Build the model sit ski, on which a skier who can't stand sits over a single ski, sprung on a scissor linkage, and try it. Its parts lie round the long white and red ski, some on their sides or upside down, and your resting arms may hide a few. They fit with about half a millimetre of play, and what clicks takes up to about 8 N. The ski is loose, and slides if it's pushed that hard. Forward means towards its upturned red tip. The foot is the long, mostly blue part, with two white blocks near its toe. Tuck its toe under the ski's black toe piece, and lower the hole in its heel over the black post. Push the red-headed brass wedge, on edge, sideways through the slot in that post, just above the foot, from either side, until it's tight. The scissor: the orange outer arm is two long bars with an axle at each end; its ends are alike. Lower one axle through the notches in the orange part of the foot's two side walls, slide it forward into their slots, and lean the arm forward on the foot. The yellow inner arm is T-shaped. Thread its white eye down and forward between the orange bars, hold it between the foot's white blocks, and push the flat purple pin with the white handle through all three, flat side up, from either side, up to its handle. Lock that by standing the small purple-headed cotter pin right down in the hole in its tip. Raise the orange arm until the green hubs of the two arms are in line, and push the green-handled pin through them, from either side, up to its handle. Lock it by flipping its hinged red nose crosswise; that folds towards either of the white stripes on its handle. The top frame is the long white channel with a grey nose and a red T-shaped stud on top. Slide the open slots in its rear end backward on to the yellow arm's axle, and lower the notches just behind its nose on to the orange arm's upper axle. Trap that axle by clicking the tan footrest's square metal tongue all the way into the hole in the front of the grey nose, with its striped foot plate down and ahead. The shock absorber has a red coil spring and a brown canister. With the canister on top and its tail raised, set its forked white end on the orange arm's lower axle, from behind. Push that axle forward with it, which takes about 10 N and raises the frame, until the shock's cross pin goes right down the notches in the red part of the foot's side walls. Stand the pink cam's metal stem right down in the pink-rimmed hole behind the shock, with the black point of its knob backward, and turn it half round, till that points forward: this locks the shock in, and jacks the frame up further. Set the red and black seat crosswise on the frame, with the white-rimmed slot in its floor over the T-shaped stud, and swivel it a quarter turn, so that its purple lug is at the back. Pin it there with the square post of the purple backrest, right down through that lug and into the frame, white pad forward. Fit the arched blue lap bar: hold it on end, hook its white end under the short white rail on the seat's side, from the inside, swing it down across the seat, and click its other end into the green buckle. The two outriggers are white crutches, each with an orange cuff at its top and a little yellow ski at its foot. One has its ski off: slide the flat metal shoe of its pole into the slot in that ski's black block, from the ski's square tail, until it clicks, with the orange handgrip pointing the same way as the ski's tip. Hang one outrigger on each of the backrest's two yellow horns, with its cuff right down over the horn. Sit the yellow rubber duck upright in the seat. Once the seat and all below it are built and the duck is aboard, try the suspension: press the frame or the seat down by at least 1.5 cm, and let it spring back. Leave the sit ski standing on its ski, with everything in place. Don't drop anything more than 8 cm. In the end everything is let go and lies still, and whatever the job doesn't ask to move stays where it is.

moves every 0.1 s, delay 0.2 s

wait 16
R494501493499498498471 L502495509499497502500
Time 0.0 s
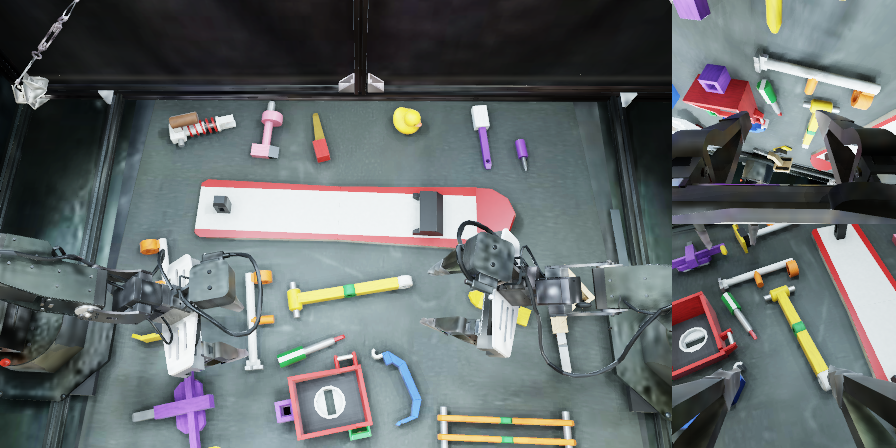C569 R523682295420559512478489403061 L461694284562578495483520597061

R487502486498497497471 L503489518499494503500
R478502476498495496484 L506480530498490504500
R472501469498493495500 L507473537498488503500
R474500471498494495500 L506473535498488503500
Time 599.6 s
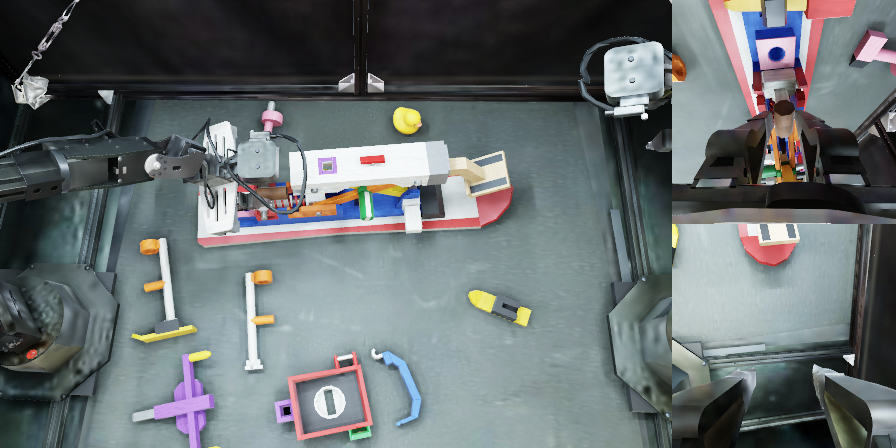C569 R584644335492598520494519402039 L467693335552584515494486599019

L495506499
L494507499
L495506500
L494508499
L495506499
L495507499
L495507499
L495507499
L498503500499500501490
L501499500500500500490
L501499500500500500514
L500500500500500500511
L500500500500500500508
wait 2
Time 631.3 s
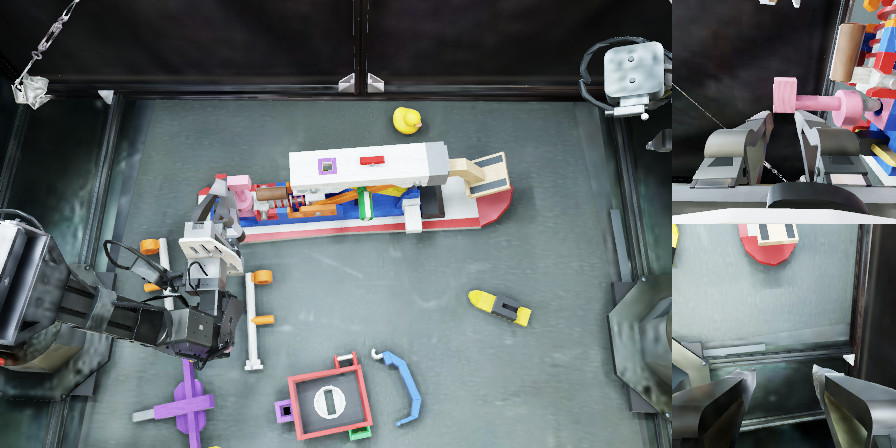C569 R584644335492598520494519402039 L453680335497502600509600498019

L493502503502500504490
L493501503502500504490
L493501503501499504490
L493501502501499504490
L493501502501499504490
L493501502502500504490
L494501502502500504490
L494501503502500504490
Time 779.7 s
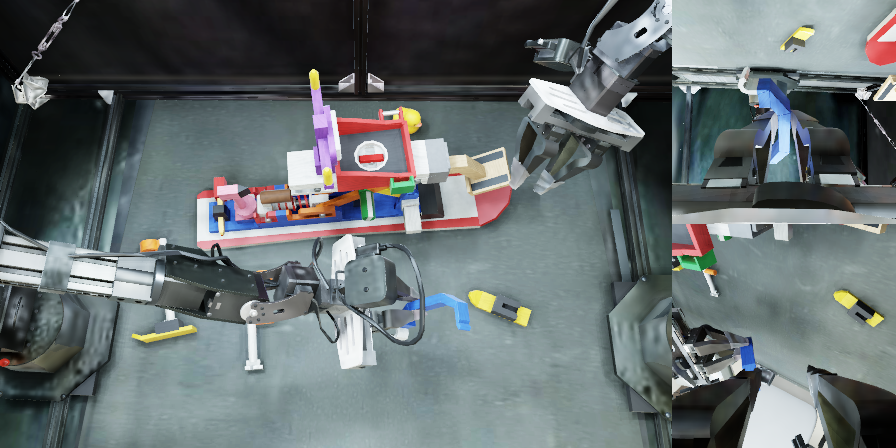C569 R550653319454579458413451504031 L521673289589545506491504599010

R497500495497501500500 L500499499500498498490
R498500496 L500502498
R499500497 L501502498
R499500496 L501501498
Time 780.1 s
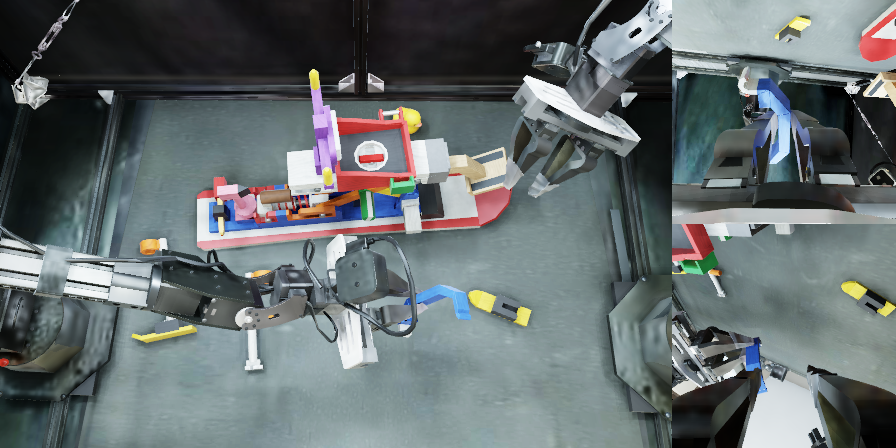C569 R549653319453577457413452510031 L521672289590542510486506599010

R499500496 L501501498
R499500497 L501502498
R499500497 L501501498
R499500496 L501502498
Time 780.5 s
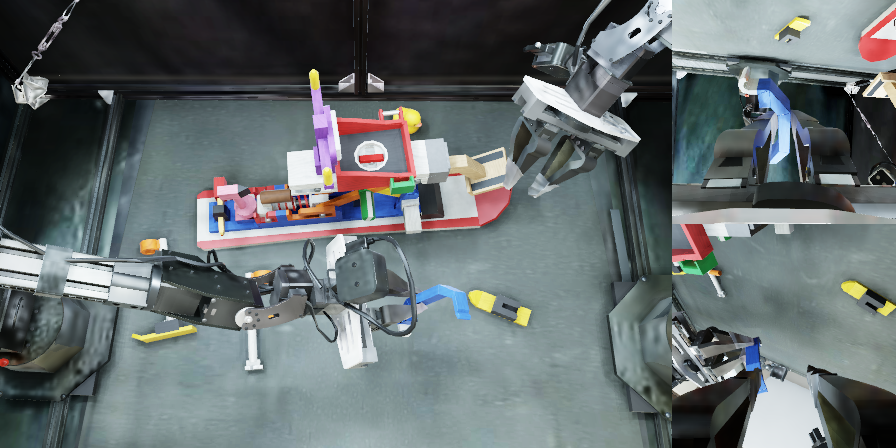C569 R549653319453577456413452510031 L521672289590542510486506599010

R499500496 L501502498
R499500497 L501501499
R500500497 L501502499
R500499497 L501502499
R500499497 L501502498
R500500497 L501502498
R500500498 L501502498
R500500497 L501501499
R500499498 L501501499
R500499497 L501503499
R499500497 L501502499
R500499497 L500502500
R500500498 L500503500
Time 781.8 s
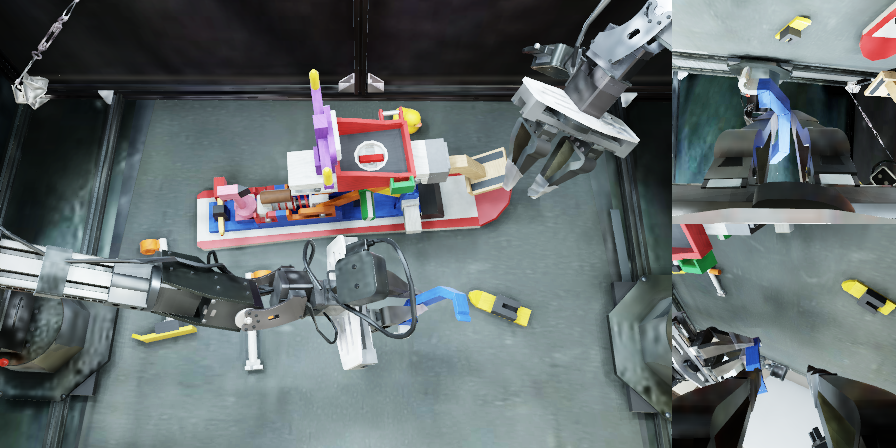C569 R549653319453577456413452510031 L521671289590542510487505599010

R500499498 L500502500
R500499498 L500503500
R500500498 L500502500
R500500497 L500502500
R495499496494504499500 L499497505497494495490
R489498494487509498500 L498493509494489490490
R486498493483512497500 L497489512493485486490
R486497494483513497500 L496488514493484485490
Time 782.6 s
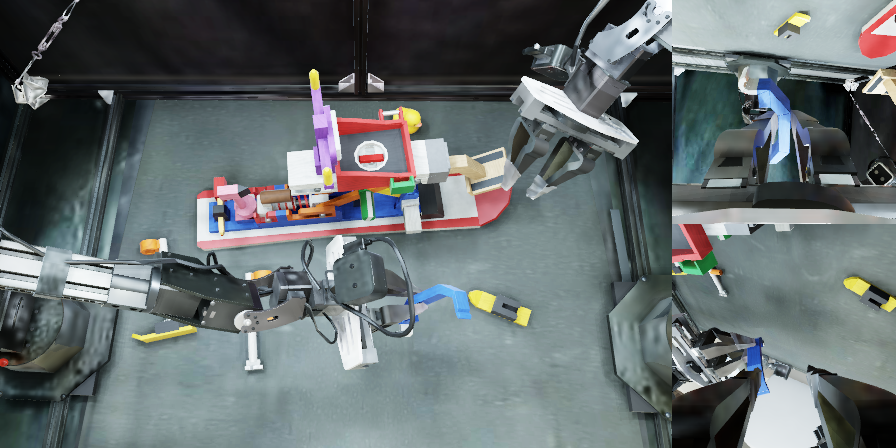C569 R547653318452574454413455518031 L521670290592537514481509598010

R486497494483512497500 L496487515493484484490
R486497495482512497500 L496490516493485485490
R487497495482512496500 L495492515494485485490
R487497495482512495500 L495491515495485484491
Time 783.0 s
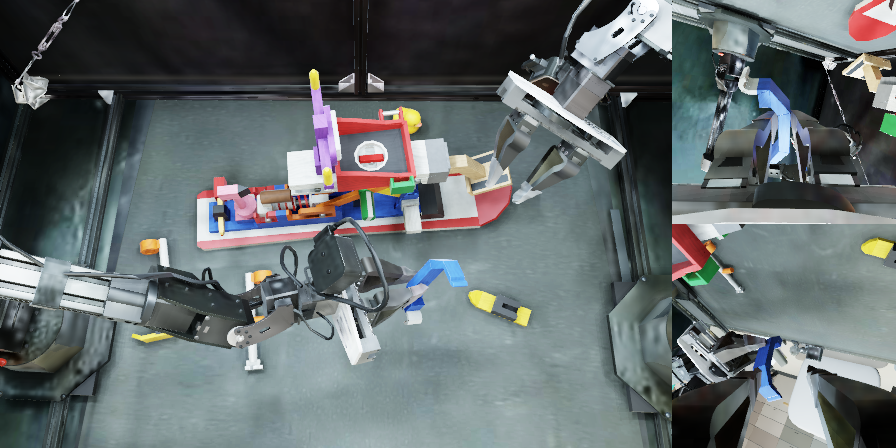C569 R542652317446566447416465542031 L520663295593520529466523591010

R487496495481511495500 L494492514495486484491
R487496495481511495500 L494492514495486484491
R487495496481511495500 L493493514496487484491
R488495496481510495500 L492492513496487483491
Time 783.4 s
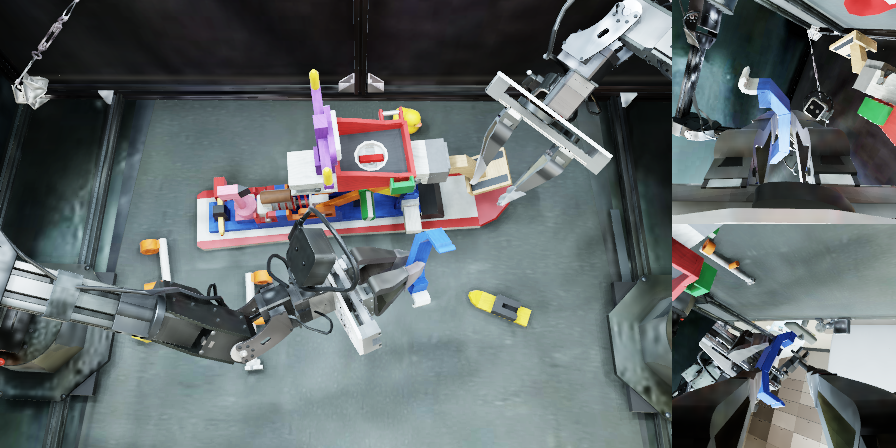C569 R538651316441557442423482561031 L519658300589504545457537582010

R488496497480510495500 L491490511497487482491
R488496497480510494500 L490488510498487482491
R488495498480509494500 L494492505499492488491
R488495498480509494500 L498497502500497495491
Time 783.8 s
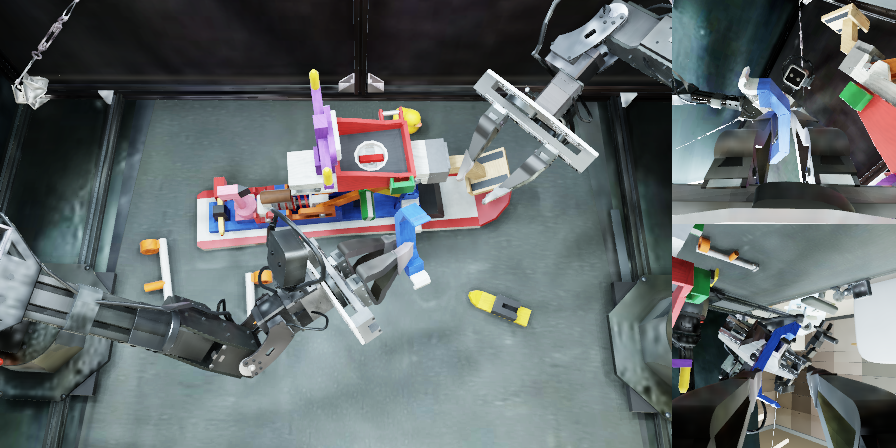C569 R533649317436547439432504573031 L515655305580488559453550573010

R489495499480509494500
R489495499480508494500 L503500500
R490495500480508494500 L503501500
R490495500480507494500 L502501500
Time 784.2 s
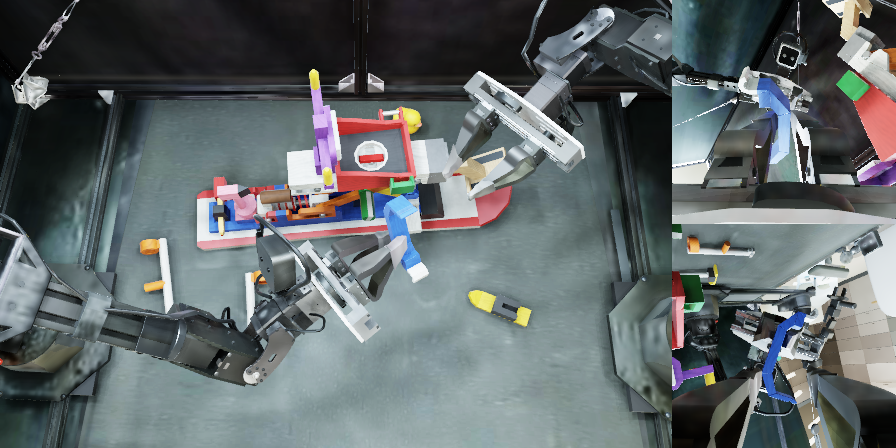C569 R529648317432536436443527577031 L514654305577485562454552571010

R487497495483506495500 L503501500
R485498492486504497500 L503501499
R486499490489503497500 L503501500
R489499491491502498500 L503501500
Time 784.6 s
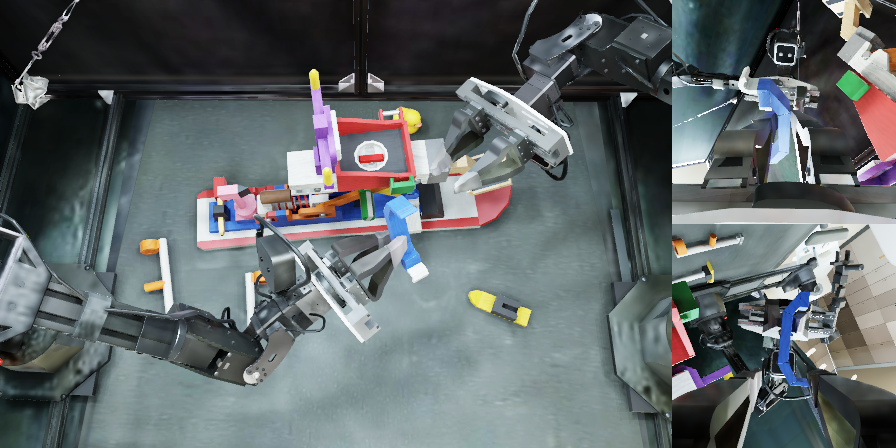C569 R525647317429528436451546574031 L514654305577485562454552571010

R492499494493502498500 L503501500
R494500493496501499500 L503501499
R494500492 L503501500
R494501491 L503501499
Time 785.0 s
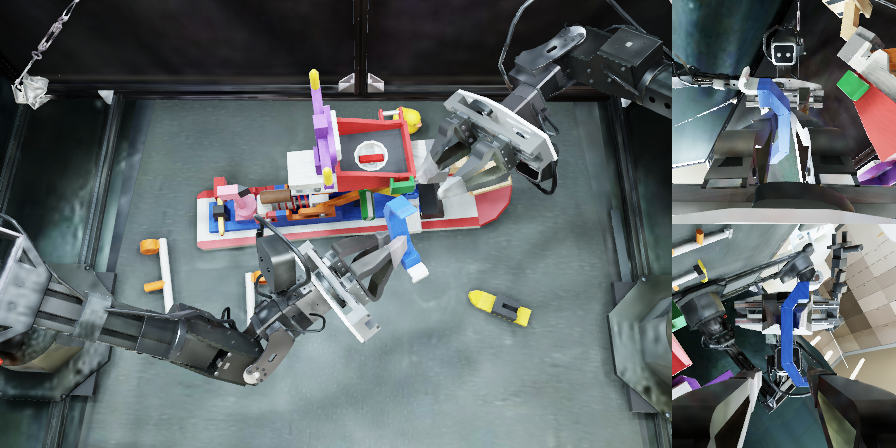C569 R521647316427524436454553571031 L514654305577485562454552571010

R495501491 L503501499
R497501493 L503501500
R499499495 L502500500
R500499497 L503501499
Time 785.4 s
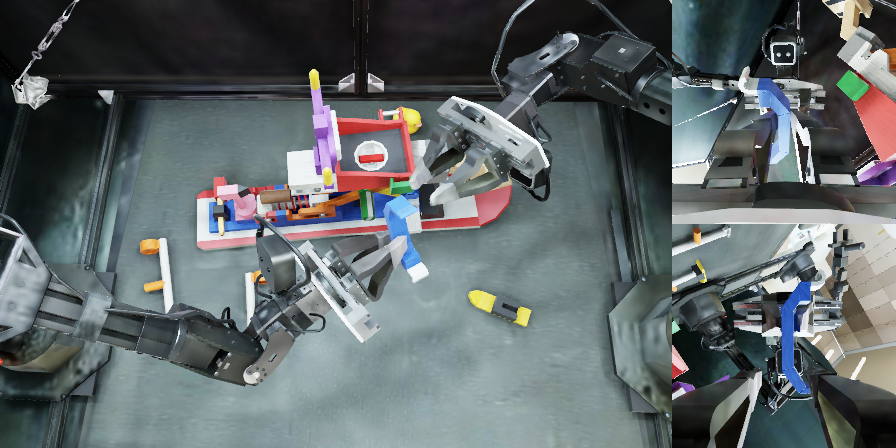C569 R520648314427524436454553571031 L514654305577485562454552571010

R500498497 L502501499
R500499496 L502500499
R500499497 L502500499
R500499497
R500498496
R500499497 L502499499
R500498496 L502501500
R500498496 L502500499
R500498497
R500498497
R500498497
R500498497
R500498497
R500499497
R501499497
R501499497
R501498498
R501498498
R500498498
R494499492
R489500488501500500500
R487500486
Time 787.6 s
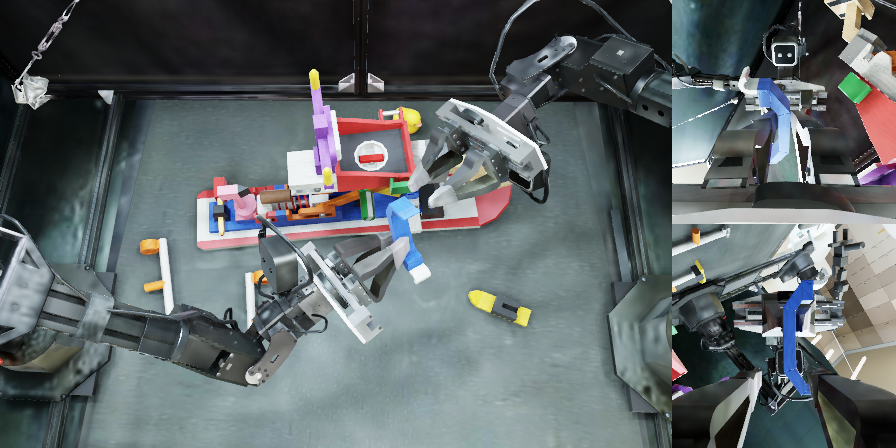C569 R519648314427524436455553571031 L515654305578485561454553572010

R490500489501500499500
R492499491
R494499491
R494499492
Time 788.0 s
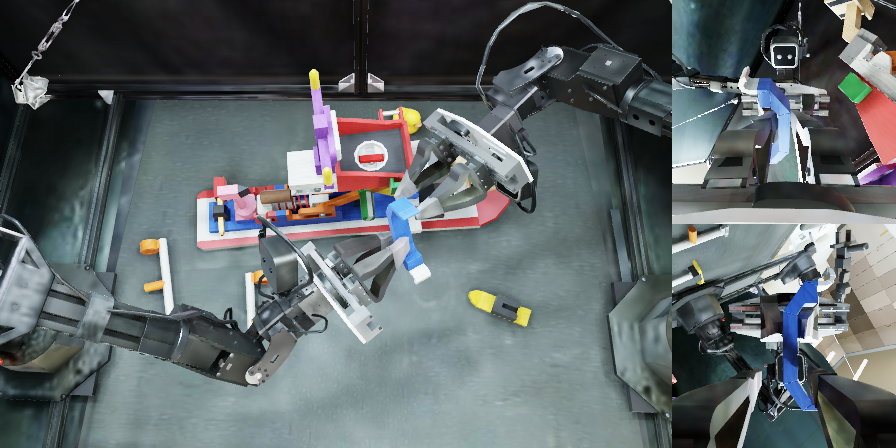C569 R515649310428526436455553572031 L515654305578485561454553572010

R495498492
R495499492
R495500493
R496499494
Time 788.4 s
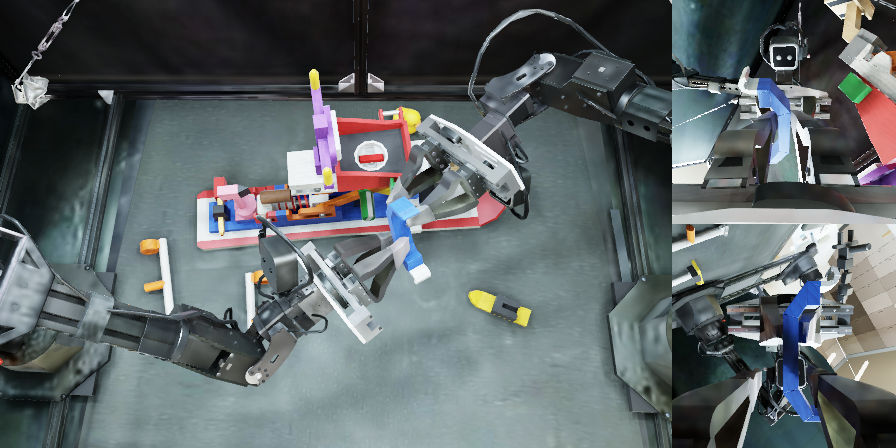C569 R513649308427526436455553572031 L515654305578485561454553572010

R498499496
R500499497
hold
R501499498
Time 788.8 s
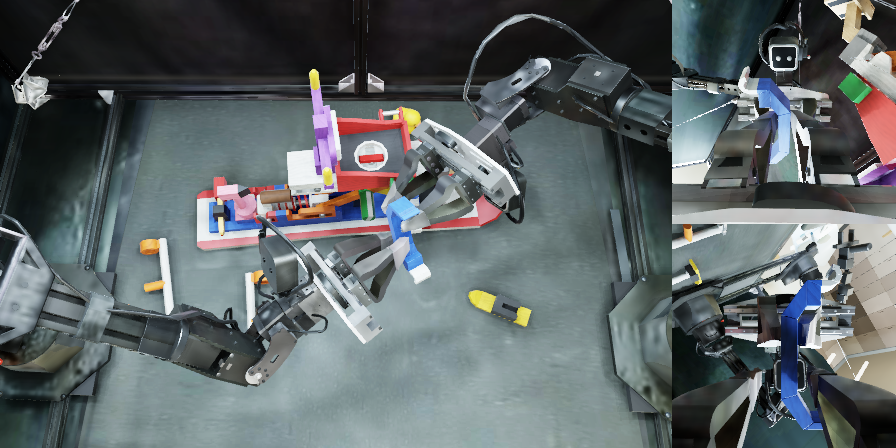C569 R512649307427526436455553572031 L515654305578485561454553572010

R501499497
R501499497
R500499498
R500499498
R500498499
R500498499
R500499499
hold
R501499498
R501498498
R502498497
R501497497500500500470
R501498497500500500470
R501497498500500500483
R501498499500500500491
R500497498500500501491
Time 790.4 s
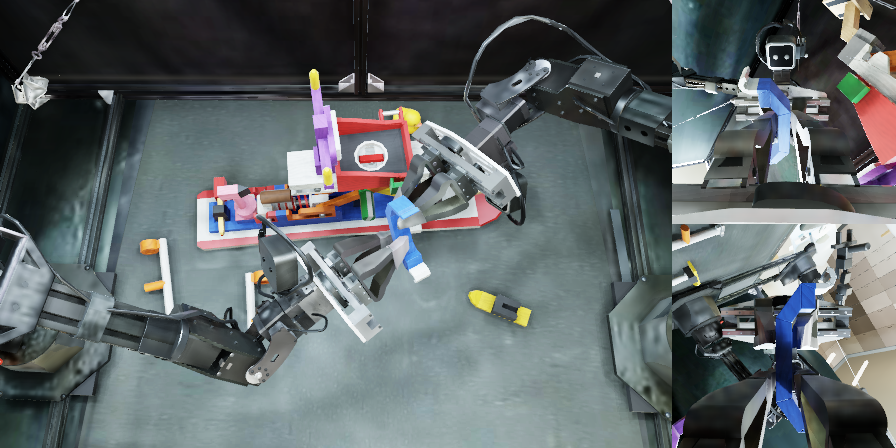C569 R512649307428526436455553572010 L515654305577485562454553571010

R500497498500500501491
R500497498
R500498498
R500498499
R500498499
R500498499
R500498499
R500497499
R500497499
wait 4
L500501501500499500515
L500500500500500500515
L500501500500500500512
L499502501
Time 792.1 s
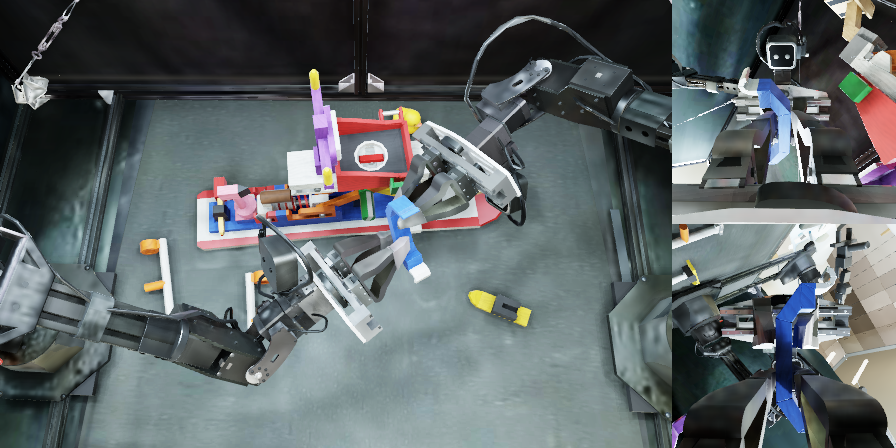C569 R512649307427525436455553572010 L515654305578484561454552572022

L499503502
L498503502
L498503503
L498503503
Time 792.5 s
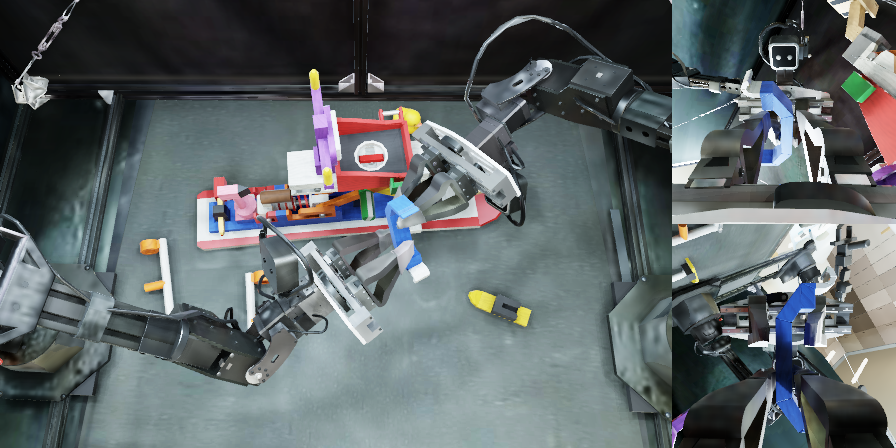C569 R512649307427525436455553572010 L515653305578484560455552573024

L498503503
L498503502
L498503502
L499503502
L498503503
L499503502
L499503502
L499503502
L498502502
L499503502
L499502501
L499501501
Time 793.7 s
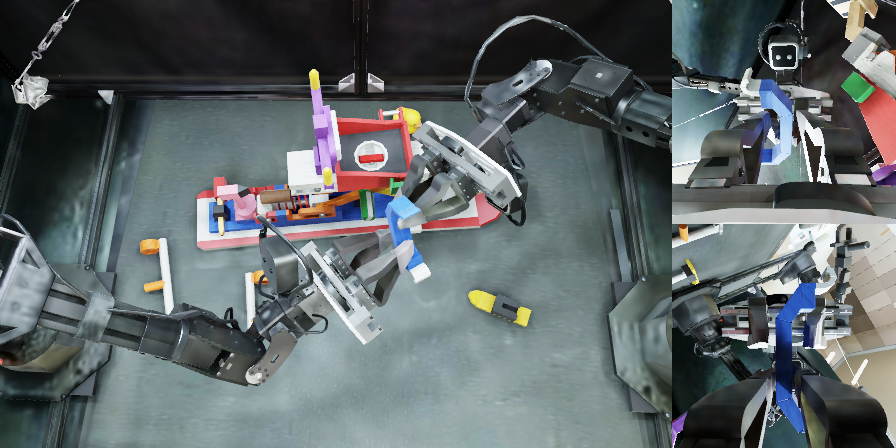C569 R512649307427525436455553572010 L515653305578484561455552572024

L499502501
hold
L499501502
hold
L499502501
L499502501
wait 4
L499501499
L498502498
L491503491
L485504486
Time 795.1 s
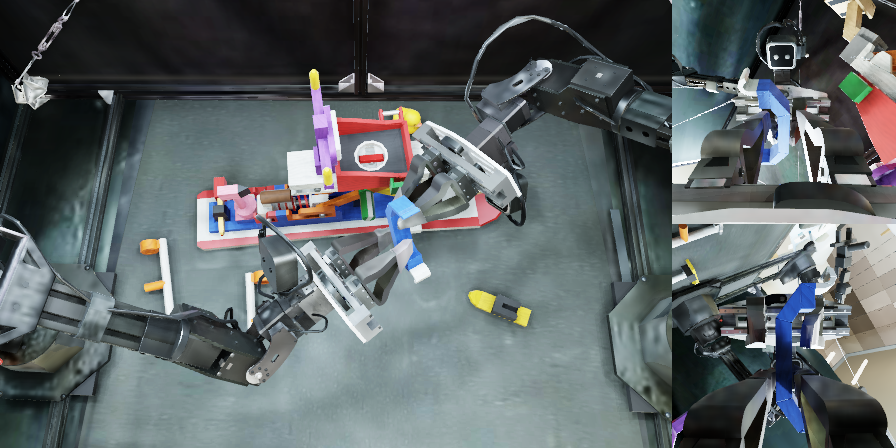C569 R512649307427525436455553572010 L515654305577484561454553571024

L477504477498502501500
L471502472497505501500
L477498479497504500500
L487496485496509503500
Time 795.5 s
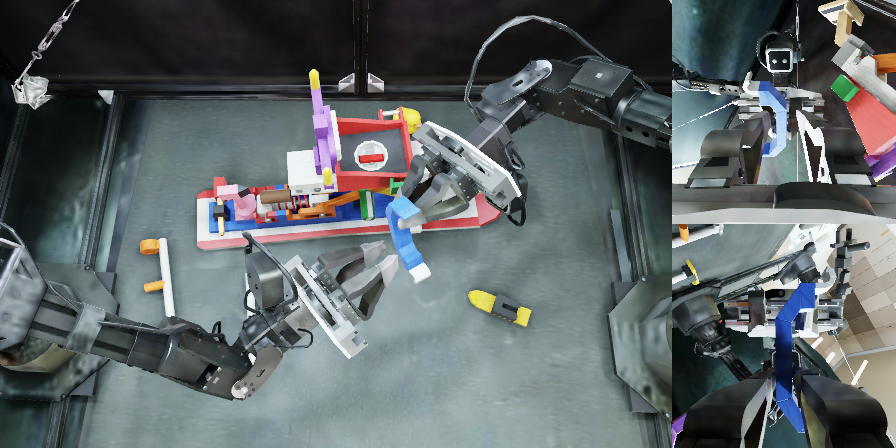C569 R512649307428525436455553572010 L508657299579487560454553572024

L494495489493514506500
R500500502501501500491 L498494488492518508500
R499499504502502500491 L499495492493518509500
R497498515505504501491 L499496491494519511500
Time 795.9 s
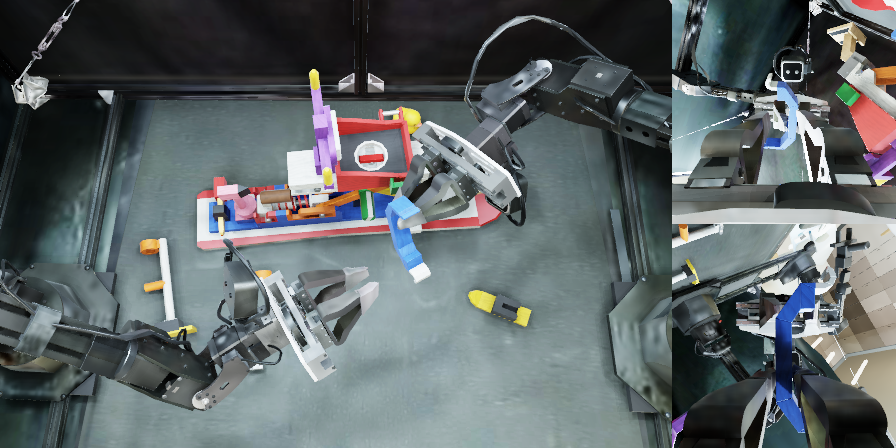C569 R512649307427525436455553572010 L505656292588496547463555574024

R495497524507505502491 L499497491495519512500
R494494536509508503491 L498498489497518512476
R493495544511510503491 L498498490498516512476
R495498537509508502491 L498498493499511509488
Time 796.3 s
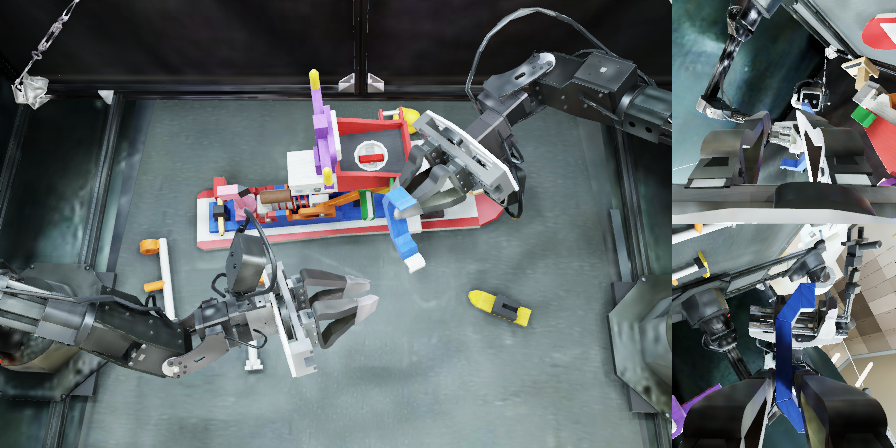C569 R510647312424528442457547578010 L505656288596511526472556578011

R496498537509508502491 L498497495500510508500
R496496540510509503491 L499493495501510507500
R497495546511510503491 L500492496501510508500
R498497535508508502491 L501490499501506505500
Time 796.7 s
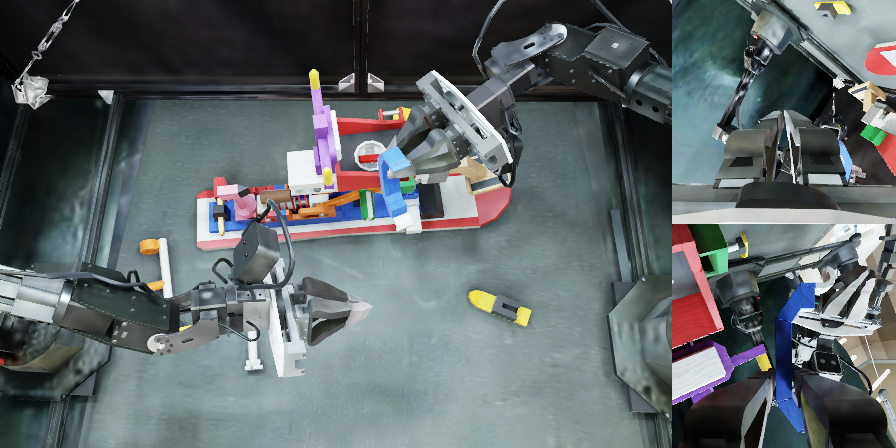C569 R509645324417531453464536586010 L504658284596524511477553581000

R499496534508507501491 L501490499501506505500
R500495538509508501491 L500490497502507507500
R501493546511510502491 L500489497503508508500
R502496536508508502491 L501490499502506505500
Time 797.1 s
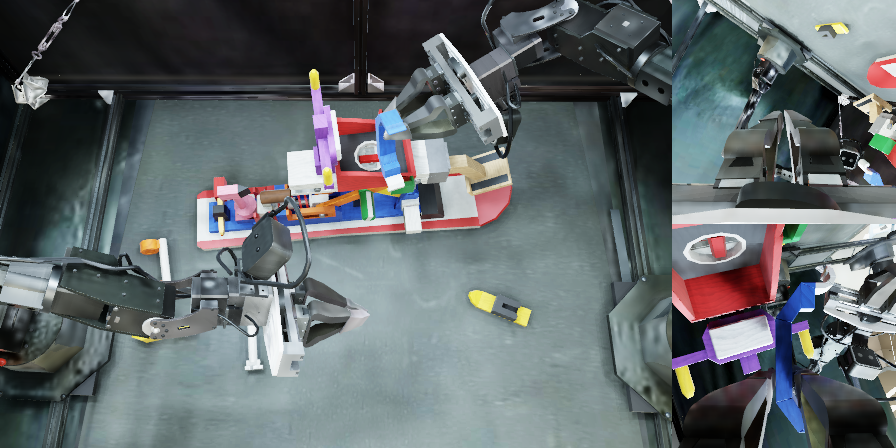C569 R508642336413533464471526592010 L503658282594534503480550584000

R502495535508508502491 L501489498502506507500
R503494537509508501491 L500490497504508509500
R504493536509508501491 L500490499504507509500
R505497534509507501491 L499489500507507511500
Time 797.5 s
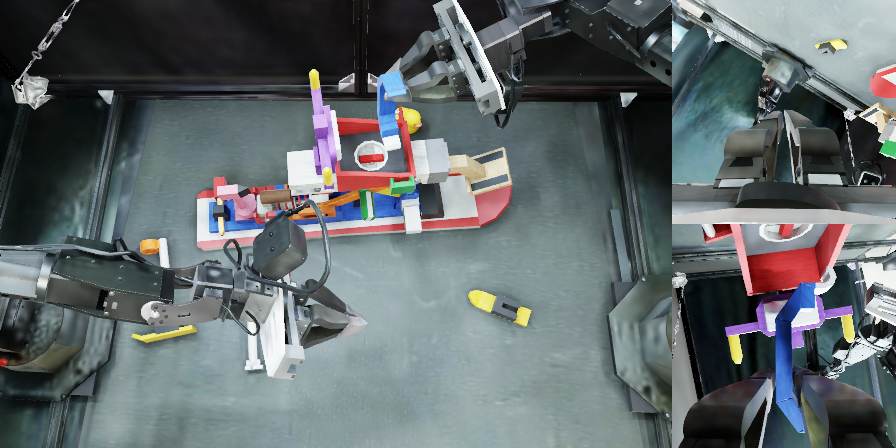C569 R509639347409534476480515597010 L502658279589545494483546587000

R505501530508506501491 L498490500510508513500
R503502522505504500491 L499491502508506509500
R502508515503503500491 L499493504508505511500
R501511510 L498494503509505514500
